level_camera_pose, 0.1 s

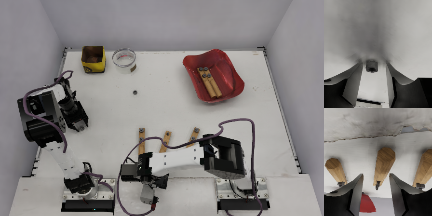R -3 932 260, 15 96 22, -97 11 21, 45. L -373 964 443, 0 100 0, 85 0 53, 42. Camera 978, 0 87 49, 100 0 0
R499733315515596522403511521045 L407741361500600500585500553042

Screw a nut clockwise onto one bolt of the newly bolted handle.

R494731315506597525402501521046 L407742360500600498585501553043
